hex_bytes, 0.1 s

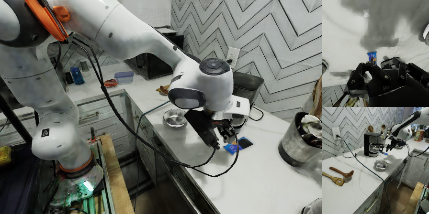R 235 432 411, 31 92 22, -38 -9 92, 73. Camera 516, -1 58 82, 100 2 0

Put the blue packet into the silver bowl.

7E47D781C8107FB7DE2D4
